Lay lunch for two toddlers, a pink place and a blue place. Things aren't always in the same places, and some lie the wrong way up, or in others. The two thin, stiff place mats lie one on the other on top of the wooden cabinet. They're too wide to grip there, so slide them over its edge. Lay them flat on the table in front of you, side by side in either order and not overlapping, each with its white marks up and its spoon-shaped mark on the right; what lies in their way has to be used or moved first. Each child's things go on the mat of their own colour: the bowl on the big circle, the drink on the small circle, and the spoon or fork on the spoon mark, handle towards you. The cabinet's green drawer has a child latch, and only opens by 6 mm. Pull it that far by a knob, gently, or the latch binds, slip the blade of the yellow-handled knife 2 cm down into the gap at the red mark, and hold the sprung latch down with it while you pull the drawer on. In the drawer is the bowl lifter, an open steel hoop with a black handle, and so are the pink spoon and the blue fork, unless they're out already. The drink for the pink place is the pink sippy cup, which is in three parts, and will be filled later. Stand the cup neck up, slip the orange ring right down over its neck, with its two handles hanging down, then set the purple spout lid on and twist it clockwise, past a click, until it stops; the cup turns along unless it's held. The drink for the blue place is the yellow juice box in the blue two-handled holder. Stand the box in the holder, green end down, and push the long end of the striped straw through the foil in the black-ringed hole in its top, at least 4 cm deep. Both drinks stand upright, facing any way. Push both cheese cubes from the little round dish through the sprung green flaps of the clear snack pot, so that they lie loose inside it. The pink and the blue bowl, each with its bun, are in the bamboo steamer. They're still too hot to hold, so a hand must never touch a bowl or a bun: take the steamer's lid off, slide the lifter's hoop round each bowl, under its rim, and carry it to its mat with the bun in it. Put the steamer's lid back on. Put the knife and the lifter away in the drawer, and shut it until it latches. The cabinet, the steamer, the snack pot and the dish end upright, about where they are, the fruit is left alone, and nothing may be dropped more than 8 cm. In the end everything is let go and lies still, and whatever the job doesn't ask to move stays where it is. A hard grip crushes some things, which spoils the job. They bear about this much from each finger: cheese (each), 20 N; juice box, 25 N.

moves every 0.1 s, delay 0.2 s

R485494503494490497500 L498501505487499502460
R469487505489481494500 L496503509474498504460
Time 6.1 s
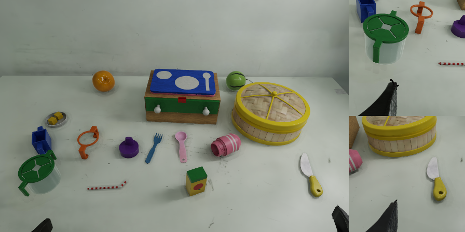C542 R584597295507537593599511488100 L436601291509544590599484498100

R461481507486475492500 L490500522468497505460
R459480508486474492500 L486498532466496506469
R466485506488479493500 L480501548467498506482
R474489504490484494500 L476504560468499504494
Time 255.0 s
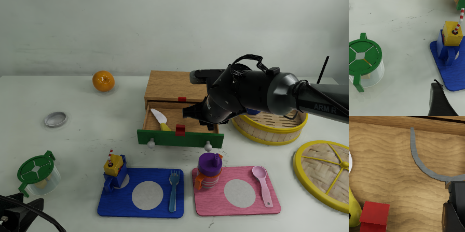C542 R525600360496583555600499508015 L443589296519558579597500477032

R553471510505500502490
R549478509505500502490
R543482510506499503490
R547491511506499503490
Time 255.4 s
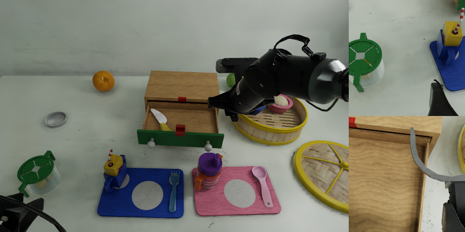C542 R543595362498583555600498506015 L443589296519558579597500477032

R556498512507499502490
R555507513507499502490
R548512513508499502490
R527511512508499502490
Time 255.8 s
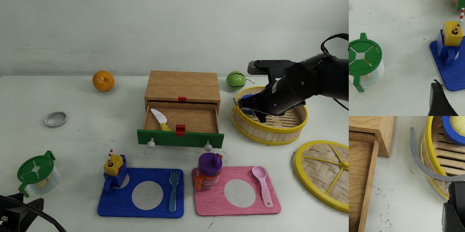C542 R561599363497583555600499507015 L443589296519558579597500477032

R511510512507500501490
R503503512506500501490
R500497511505500501490
R499491510505500501490
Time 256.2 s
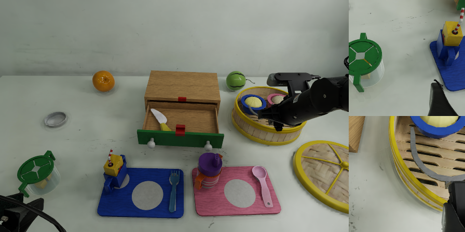C542 R568606363496582557600500507015 L443589296519558579597500477032

R499490510505500501490
R499490510505500501490
R499490510505500501490
R499491509504500501490
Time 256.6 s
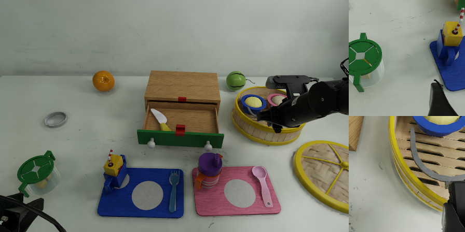C542 R568606363495581558600500508015 L443589296519558579597500477032

R500492507503501501490
R500494505
R500496503
R500498502
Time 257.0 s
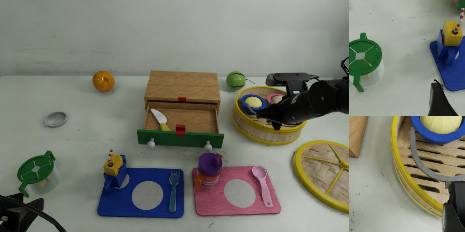C542 R568605365495580560600500508015 L443589296519558579597500477032

R500498501
hold
hold
hold
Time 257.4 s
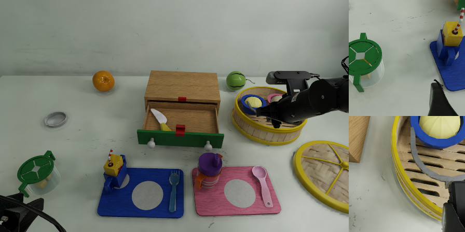C542 R568604366495579561600501507015 L443589296519558579597500477032

R501505500499499499490
R501510500497499500490
R501511501494499500490
R500510501492500499490
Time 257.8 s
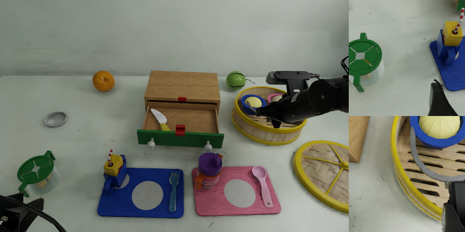C542 R568605366495580560600501507015 L443589296519558579597500477032

R499509500489500499490
R499509499488500499490
R499509498487500499490
R499510497487500500490
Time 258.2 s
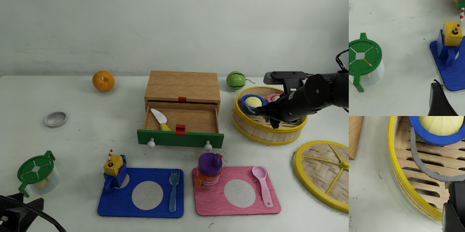C542 R568607368496584553600501507015 L443589296519558579597500477032

R499509497487499500490
R499510497487499500490
R499509497487500500490
R499509496487500500490
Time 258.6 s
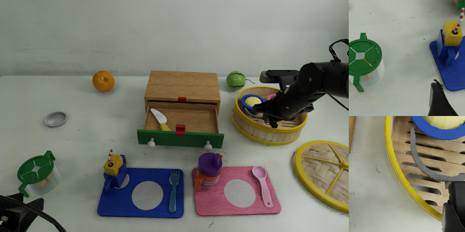C542 R568609368496590543600500507015 L443589296519558579597500477032

R499507495491500500490
R499505495494500500490
R499504495496500500490
R499503496
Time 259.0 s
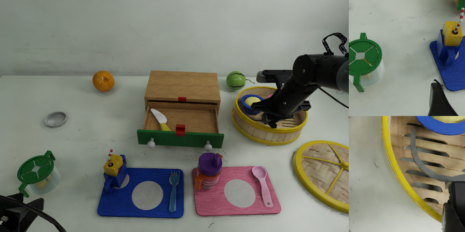C542 R568611369497594535600500507015 L443589296519558579597500477032

R499502495
R499502495
R499502496
R499501498
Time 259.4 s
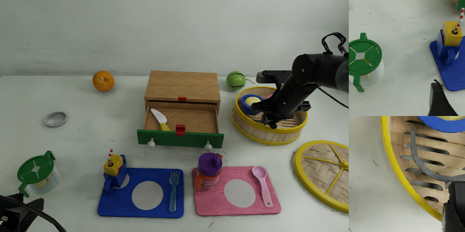C542 R568611368498594533600500507015 L443589296519558579597500477032

hold
hold
hold
hold
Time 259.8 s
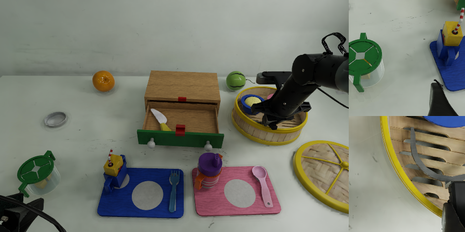C542 R568611367497595532600500507015 L443589296519558579597500477032

R499501506502499501490
R499501512504499501490
R499501517506500501490
R500500520508500500490
R500500521508500500490
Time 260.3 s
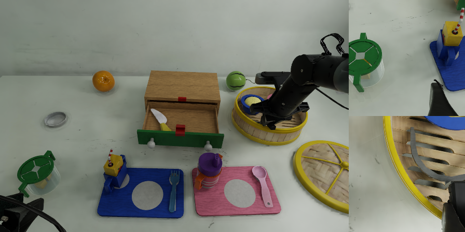C542 R567612369496594534600501507015 L443589296519558579597500477032

R500500521508500500490
R501499522508500501490
R501499522509500501490
R501497516510500500490
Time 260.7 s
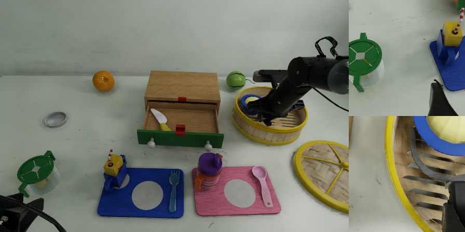C542 R567613375496592540600502507015 L443589296519558579597500477032

R501496510510500500490
R501496504510500500490
R501495500511500500490
R501492500512500500490
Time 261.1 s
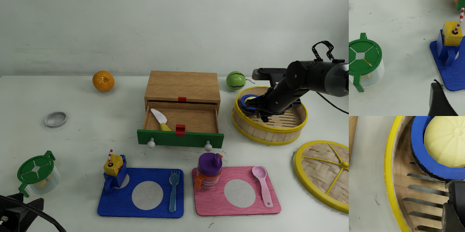C542 R567614379495588547600502508015 L443589296519558579597500477032

R501491501512500500490
R501488502509500500490
R500485501506499500490
R500481500505499500490
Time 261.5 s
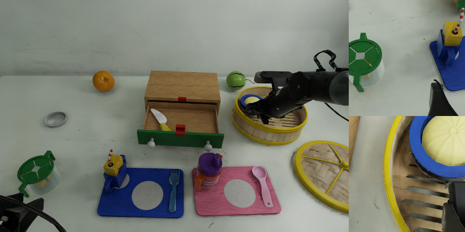C542 R567613379494583556600502507015 L443589296519558579597500477032

R500479499504499500490
R501474498504500499490
R501468497506500500490
R500464498507500500490
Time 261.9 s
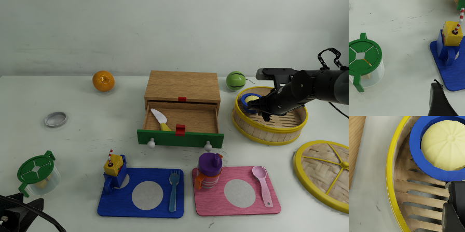C542 R567610378494582557600502507015 L443589296519558579597500477032

R500464499507499500490
R500474499505499500490
R500483499504499499490
R500487501504500499490
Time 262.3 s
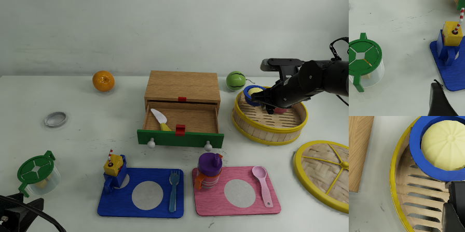C542 R567602377494580560600502507015 L443589296519558579597500477032

R500489501504500500490
R500489501503500500490
R500489501503499499490
R499491502503499500490
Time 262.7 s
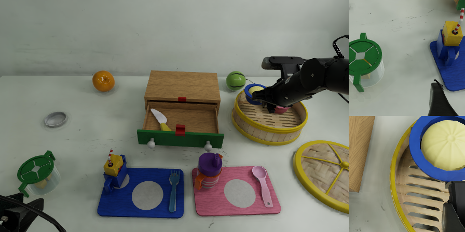C542 R567601377494579560600502507015 L443589296519558579597500477032

R500494502
R500497501
R499498501
hold
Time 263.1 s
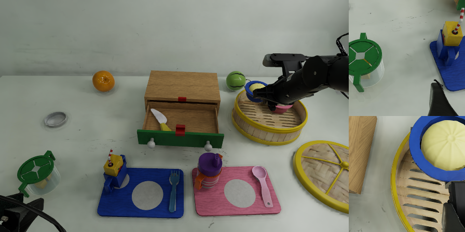C542 R567599377494578562600502508015 L443589296519558579597500477032

hold
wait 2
R486494487
R473487474500499500490
R462481466
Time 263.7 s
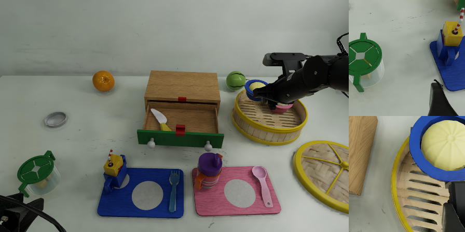C542 R567598377494578562600502508015 L443589296519558579597500477032

R460479463500498500490
R461482461499498500490
R463485460
R462490459498499499490
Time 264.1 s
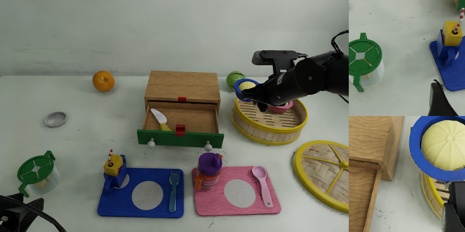C542 R553590365491576564599503511015 L443589296519558579597500477032

R462492459498499498490
R463496459498499498490
R463498459
R464501460498500498490
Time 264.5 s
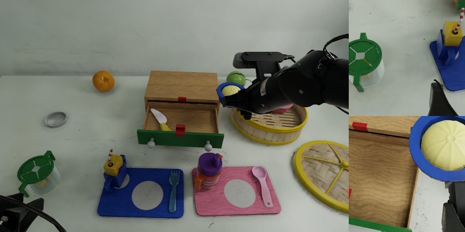C542 R538586352489577563599503514015 L443589296519558579597500477032

R464502460498500498490
R464503460499500498490
R465503460499500498490
R465503461
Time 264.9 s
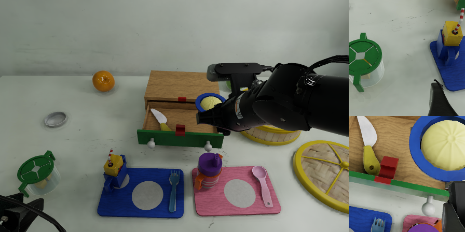C542 R523585338486577562598504517015 L443589296519558579597500477032

R466502461499500498490
R465502463
R463502464500500497490
R463509466501501497490
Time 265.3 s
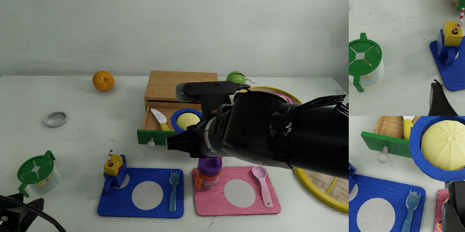C542 R510585323484578560598505520015 L443589296519558579597500477032

R465515467501501497490
R470528472501501497490
R475538477501502496490
R481547484502502496490
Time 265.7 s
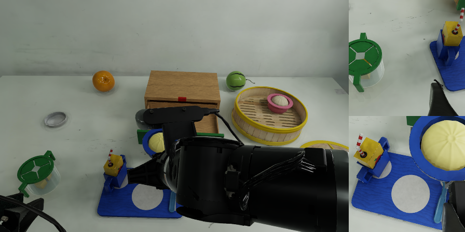C542 R496590310482578559597505523015 L443589296519558579597500477032

R486553488502502496490
R493550494501501496490
R497544497500501496490
R500535501498501496490
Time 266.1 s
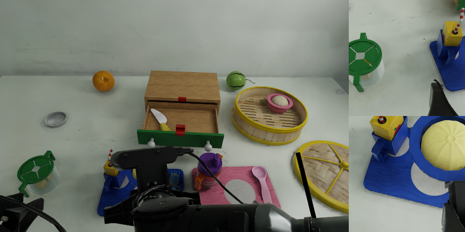C542 R489605304483579559597504522015 L443589296519558579597500477032

R503530503498501496490
R504524504497501495490
R507521506496501495490
R507519507496502495490
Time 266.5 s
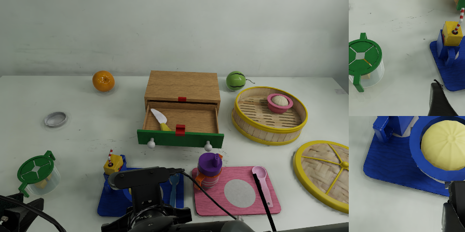C542 R487614303482581556597505524015 L443589296519558579597500477032

R506518506496501495490
R505513505497501496490
R504508505499502496490
R505507505500502496490
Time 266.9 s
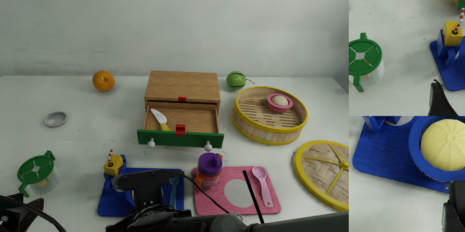C542 R488618303484584551597505523015 L443589296519558579597500477032

R506507505500502496490
R506507505501502496490
R506507505501502496490
R505505504501502497490
